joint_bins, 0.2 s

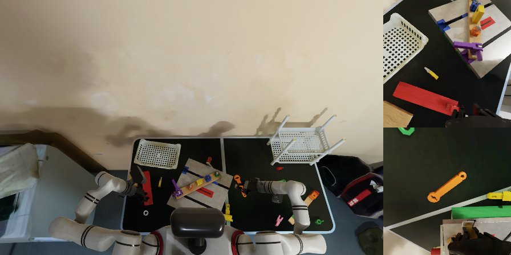R joints 4 83 -85 -89 -92 -82 -68, 302 -245 129, 23 58 -78, -92 39 2, 13. L joints -13 -61 102 106 88 82 -150, 242 264 152, 1 -33 -94, -85 -51 17, 22. Camera -12 21 1329, 50 0 -87, 0 -100 0

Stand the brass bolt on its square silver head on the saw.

144 126 119 123 129 118 129 0 128 128 128 128 128 128 128 87
